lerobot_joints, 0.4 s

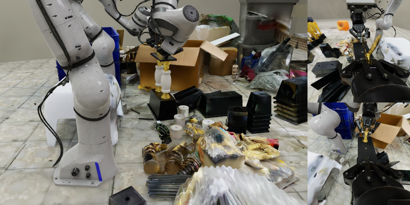R joints 11 -20 25 -142 75 124 71, 315 74 327, -13 79 -61, 99 15 -1, 0. L joints -7 -39 23 -160 -51 101 -60, 302 210 338, -2 -91 -41, -100 2 -1, 17. Camera 113 -1140 575, 11 92 -37, 99 -12 0
{"right_j1.pos": 11.3, "right_j2.pos": -20.4, "right_j3.pos": 25.5, "right_j4.pos": -142.4, "right_j5.pos": 74.9, "right_j6.pos": 124.3, "right_j7.pos": 71.0, "right_grip.pos": 0, "left_j1.pos": -7.0, "left_j2.pos": -39.2, "left_j3.pos": 22.8, "left_j4.pos": -160.3, "left_j5.pos": -51.0, "left_j6.pos": 100.5, "left_j7.pos": -59.9, "left_grip.pos": 19}

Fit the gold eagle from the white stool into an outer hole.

{"right_j1.pos": 11.3, "right_j2.pos": -19.4, "right_j3.pos": 26.8, "right_j4.pos": -144.4, "right_j5.pos": 74.6, "right_j6.pos": 127.1, "right_j7.pos": 69.4, "right_grip.pos": 0, "left_j1.pos": -6.3, "left_j2.pos": -40.3, "left_j3.pos": 21.6, "left_j4.pos": -160.9, "left_j5.pos": -50.9, "left_j6.pos": 101.4, "left_j7.pos": -61.4, "left_grip.pos": 46}
